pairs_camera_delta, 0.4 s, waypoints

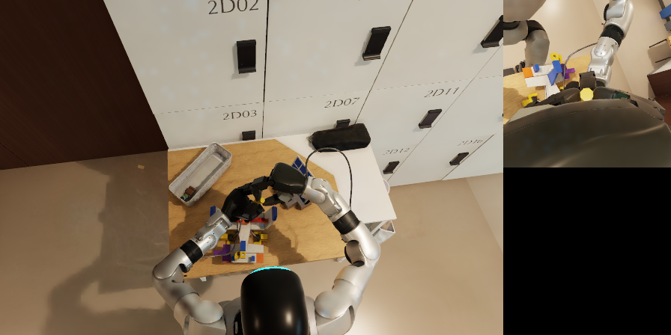R 25 87 871, -64 68 37, -77 -53 -36, 13, tips -28 74 128, -26 92 123, -56 43 54. L 16 90 885, 64 -10 -76, 37 -83 42, 12, tips 6 75 128, 2 91 130, 43 42 58. Camera 1115, 0 -47 -88

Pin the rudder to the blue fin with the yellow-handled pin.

R: position x=+0 y=+1 z=+2 rotation rx=-0.2 ry=+0.0 rz=+0.1 grip=-13 | L: position x=+1 y=+0 z=+1 rotation rx=-0.4 ry=-0.4 rz=+0.4 grip=+19 thumb thumb_x=+0 thumb_y=-3 thumb_z=+1 index index_x=+1 index_y=+3 index_z=+1
